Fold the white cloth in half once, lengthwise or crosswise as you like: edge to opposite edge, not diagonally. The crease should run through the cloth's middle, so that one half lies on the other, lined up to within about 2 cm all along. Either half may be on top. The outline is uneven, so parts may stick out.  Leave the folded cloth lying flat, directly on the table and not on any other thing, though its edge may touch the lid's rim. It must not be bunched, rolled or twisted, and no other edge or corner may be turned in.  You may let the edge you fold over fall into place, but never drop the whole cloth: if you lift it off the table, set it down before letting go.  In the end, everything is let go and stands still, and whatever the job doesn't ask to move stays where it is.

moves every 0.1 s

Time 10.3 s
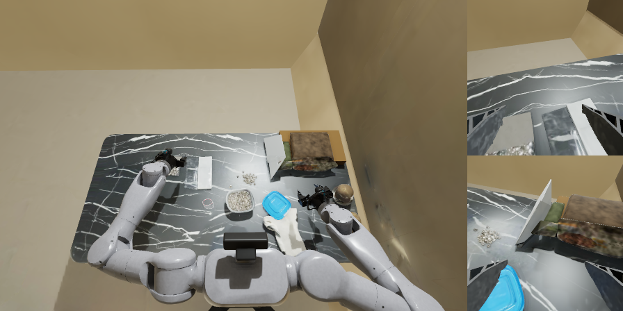C561 R577763354478557579596498528082e618698235 L426768401519561577597500476083e392719277

R497511495496496494460
R494523489492492487460
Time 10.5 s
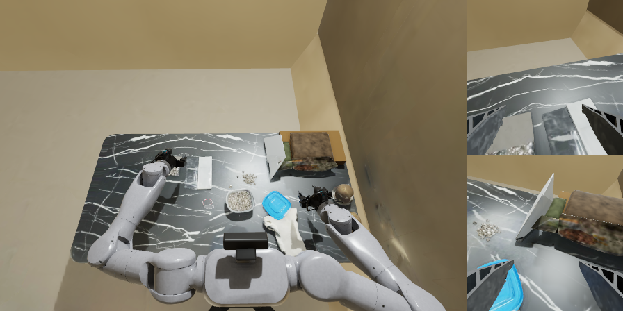C561 R576766352479561576595493532059e619698236 L426768401519561577597500476083e392719277

R491526486491490485462
R489525485491490486481
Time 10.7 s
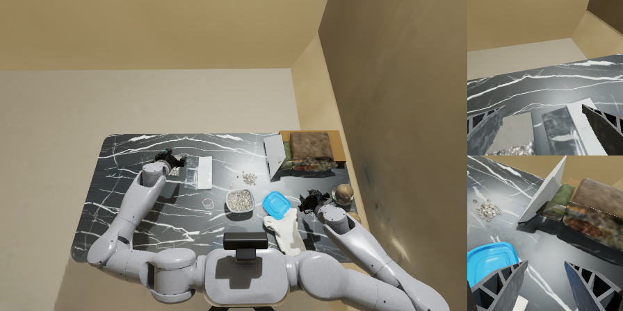C561 R575771349481568571591485539035e620696240 L426768401519561577597500476083e392719277

R490524483490489487492
R489524482490488488500
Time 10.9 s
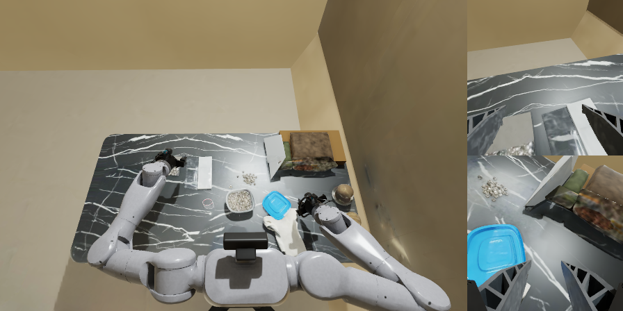C561 R573776346483575564586480547031e621695244 L426768401519561577597500476083e392719277

R490522482490488488500
R489521481490487488500
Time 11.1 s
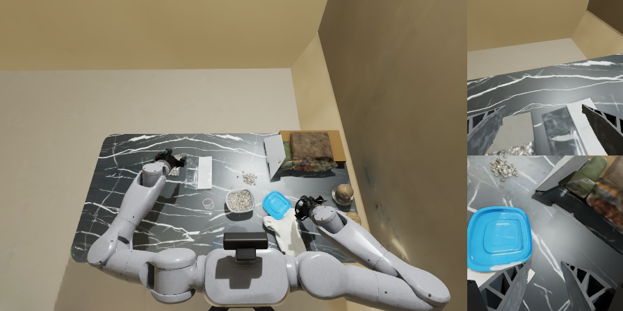C561 R572780342485581557579475556030e622694248 L426768401519561577597500476083e392719277

R489519480490487489500
R490518479489487489500
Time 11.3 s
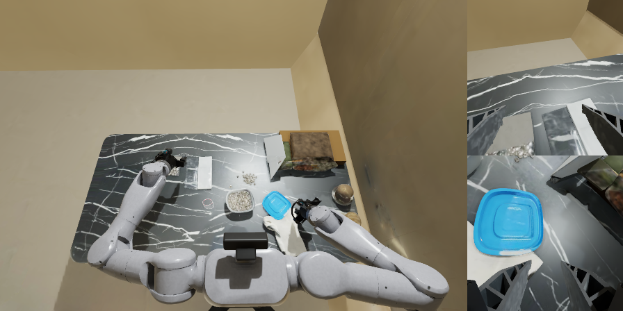C561 R571784337487586549572474564030e623693252 L426768401519561577597500476083e392719277

R490516478489486490500
R489515478490486491500
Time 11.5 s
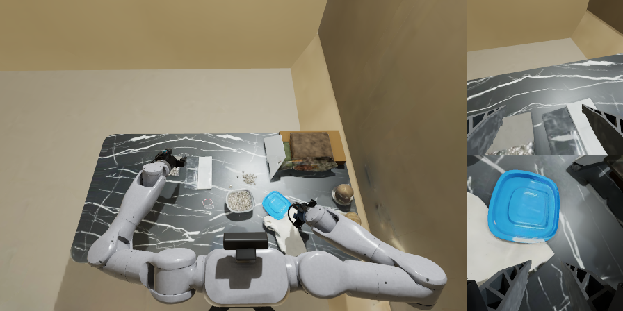C561 R569788333490590541563474573030e624692257 L426768401519561577597500476083e392719277

R490514477490486491500
R490513475489485492500
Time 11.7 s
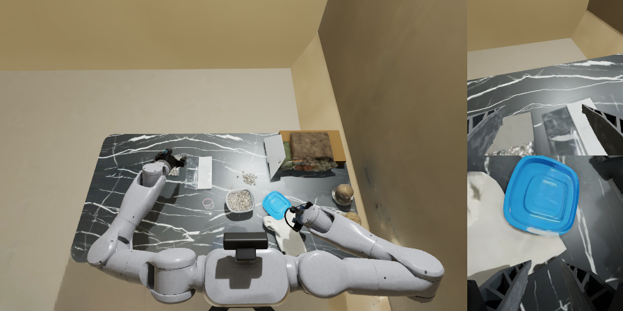C561 R567790328492594534553476581030e624692261 L426768401519561577597500476083e392719277

R490511474488485493500
R490510474488485493500
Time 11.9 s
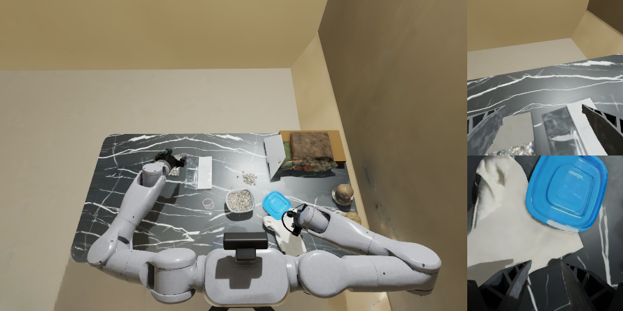C561 R566792323494597525543480588030e624692265 L426768401519561577597500476083e392719277

R490508474489485494500
R491507473488485494500
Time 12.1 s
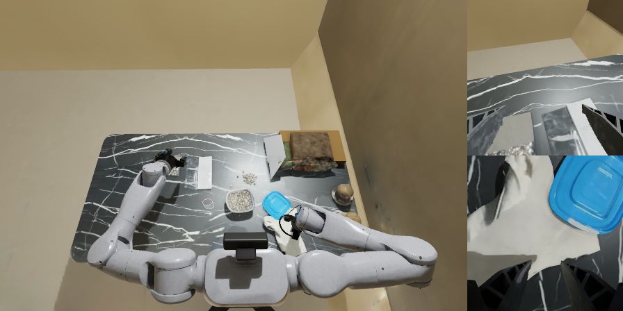C561 R564794317496599516533486594030e623691270 L426768401519561577597500476083e392719277

R492505474489486495500
R492503480491487497500
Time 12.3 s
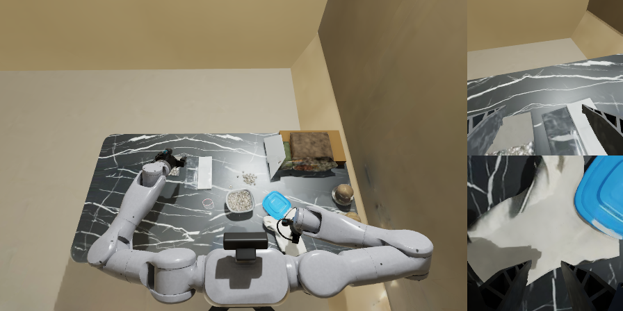C561 R563795312498600508523493597030e622691274 L426768401519561577597500476083e392719277

R494502483493490498500
R498501492496495498500
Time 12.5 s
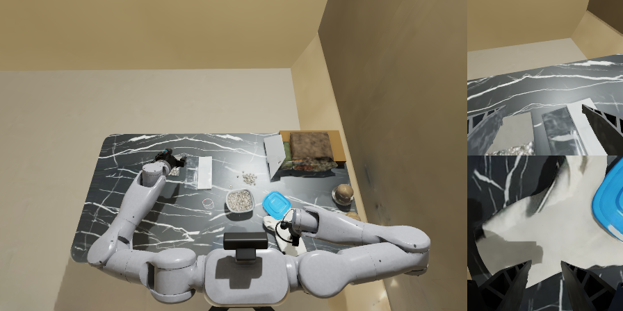C561 R562795309499600503517497598030e622691277 L426768401519561577597500476083e392719277

R498500493497496499500
R498499492496495499500
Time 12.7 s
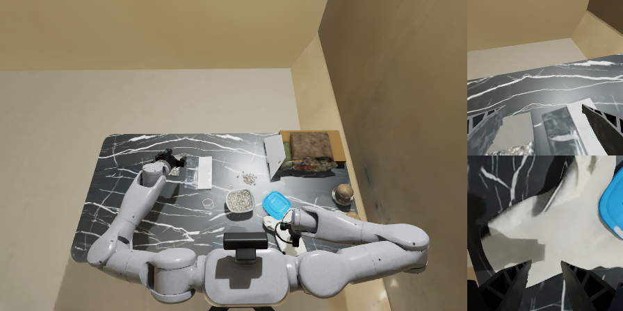C561 R562795307500600501514499599030e622691278 L426768401519561577597500476083e392719277

R497499491496495499500
R497500494497496499500
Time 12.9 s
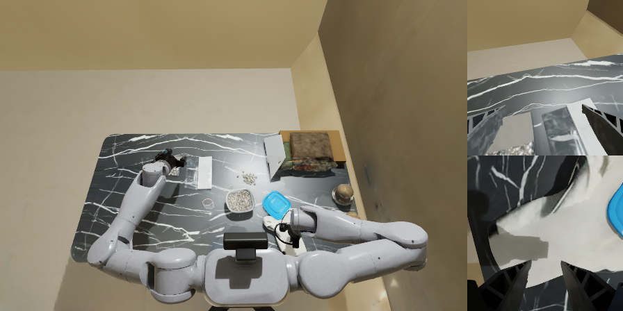C561 R561795306501600499512501599030e621690279 L426768401519561577597500476083e392719277

R498500494497497499500
R499500494498497499500
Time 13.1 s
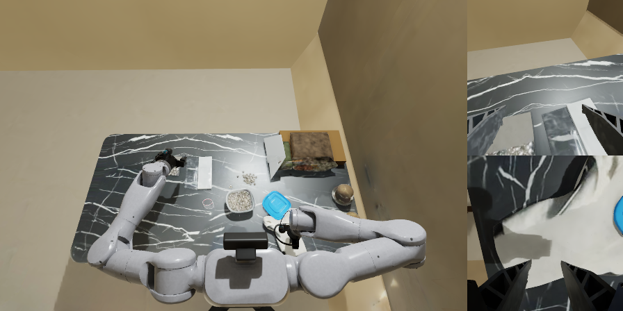C561 R561795305501600497509503600030e621690281 L426768401519561577597500476083e392719277

R499500495498497499500e497493511
R499500494497497499500e496492513
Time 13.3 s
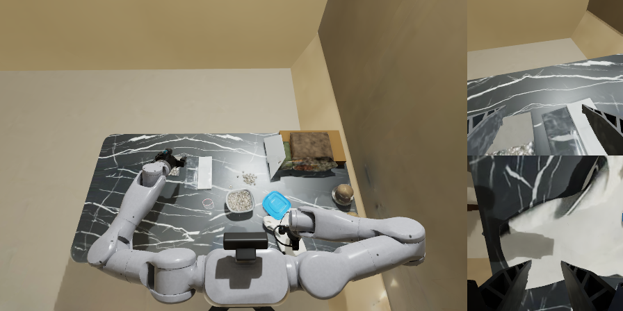C561 R561795303502600494507506600030e620689283 L426768401519561577597500476083e392719277

R500499500499497499500
hold
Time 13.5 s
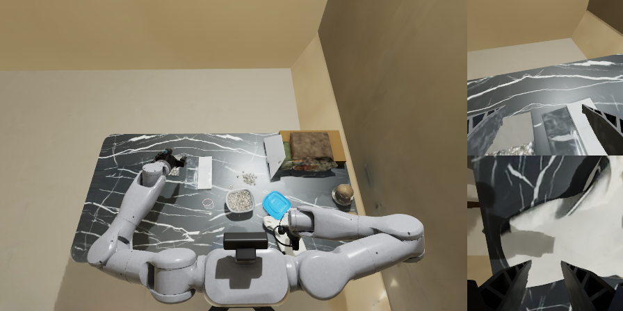C561 R561795303503600494506506600030e620688284 L426768401519561577597500476083e392719277

hold
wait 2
R499502485500496501500
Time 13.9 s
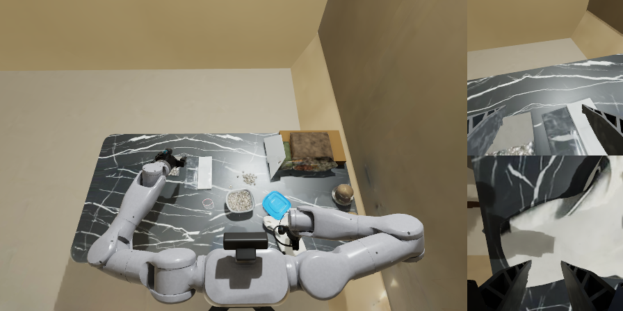C561 R561795302503600494504506600030e620688284 L426768401519561577597500476083e392719277

R498504470500491501500
R497503465499492501500
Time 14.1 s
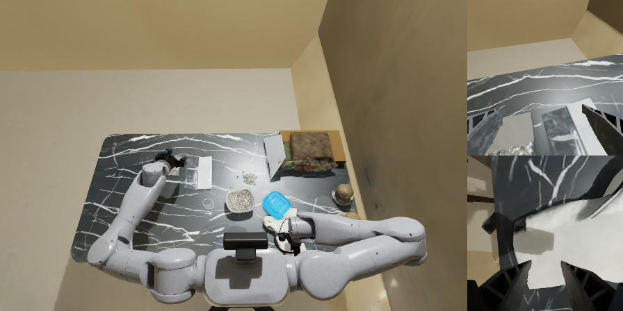C561 R561796296503600495497505600030e621689282 L426768401519561577597500476083e392719277

R500507474500491502500
R502511481500489502500
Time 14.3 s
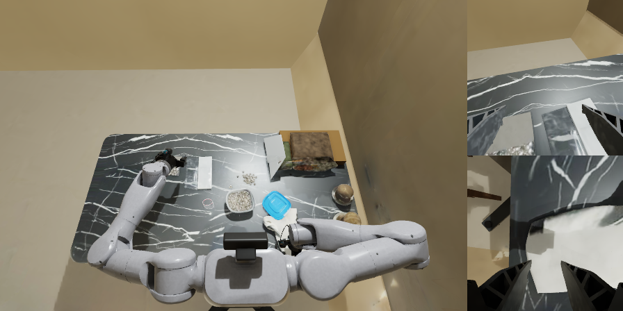C561 R561797292502600495491505599030e621689280 L426768401519561577597500476083e392719277

R504511484500491501500e499497505
R502506491500495500500
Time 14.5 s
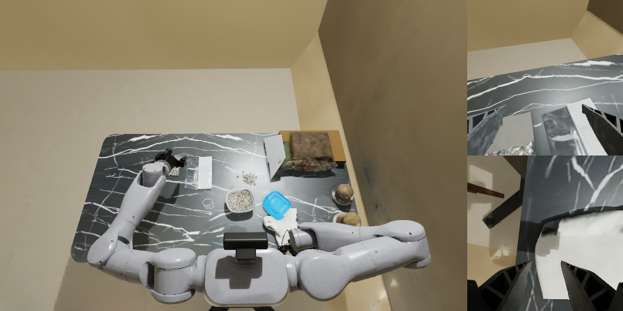C561 R561800288501600495484505599030e621688281 L426768401519561577597500476083e392719277

R502506496501494500500
R501508497503492501500
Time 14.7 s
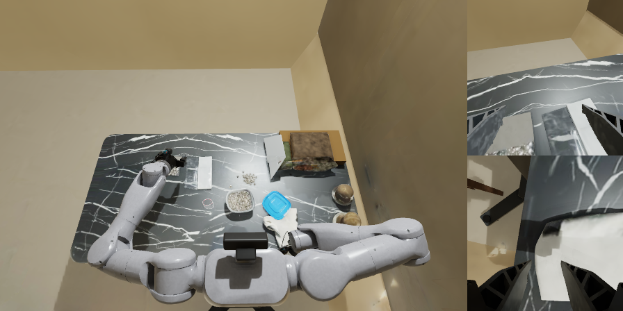C561 R561801288501600497479503598030e621688282 L426768401519561577597500476083e392719277

R502508494502493501500
R502507494501495500500
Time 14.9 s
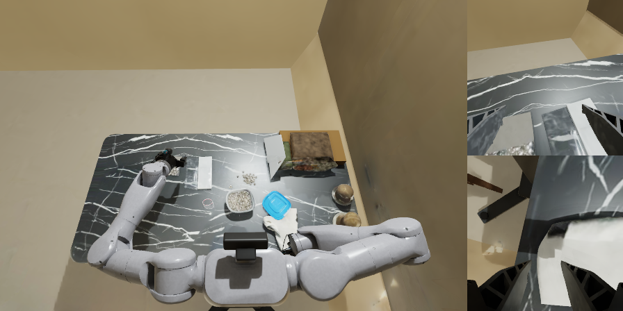C561 R562802287501600498475502597030e620688282 L426768401519561577597500476083e392719277

R501505497501497500500
R500505497501498500500
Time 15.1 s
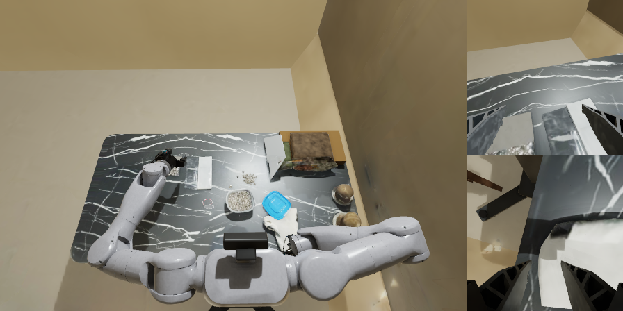C561 R562804287501600499473501596030e620688283 L426768401519561577597500476083e392719277

R500505498501498500500
R501505499501498500500
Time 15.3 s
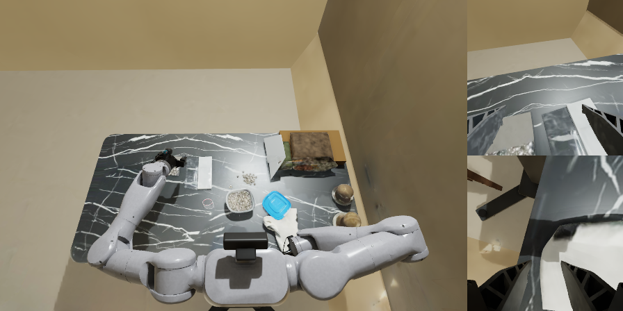C561 R562805286501600500471501596030e620689284 L426768401519561577597500476083e392719277

R501504501
R500504500
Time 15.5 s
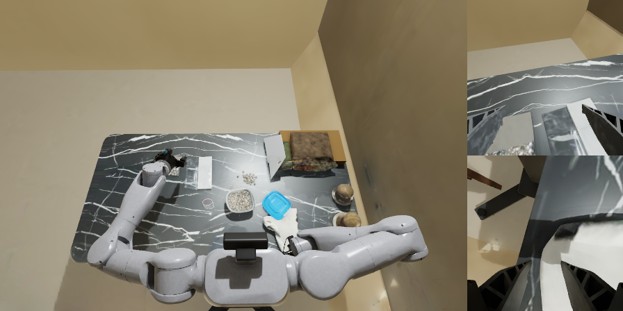C561 R562806286501600500471500596030e620689284 L426768401519561577597500476083e392719277

R499502501501500501470
R499501501500500501470
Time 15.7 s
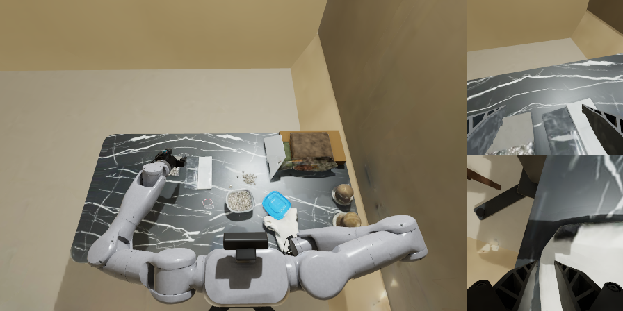C561 R562806286500600500470500596013e620689284 L426768401519561577597500476083e392719277

R500500500500500500484
R500500501501500500491
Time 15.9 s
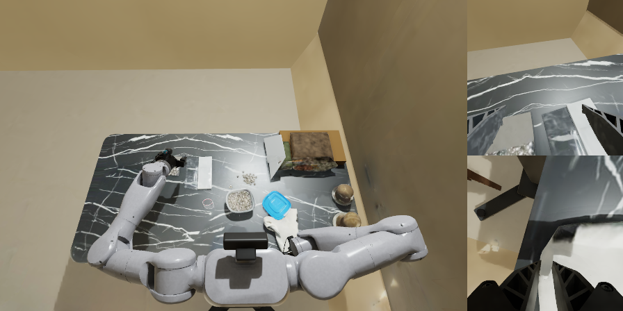C561 R562806286500600500470500596010e620689284 L426768401519561577597500476083e392719277

R500500501501500500491
R500500500500500500491
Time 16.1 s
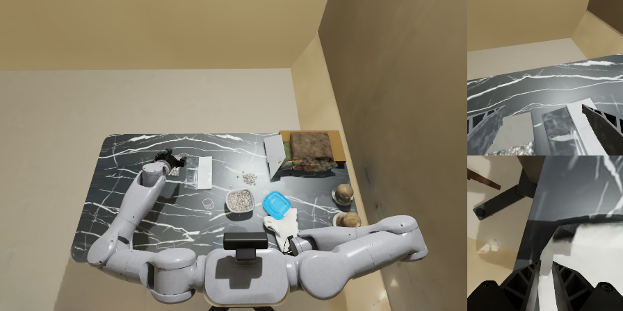C561 R562806286500600501470499595010e620689284 L426768401519561577597500476083e392719277

hold
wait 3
R501489496492500497491
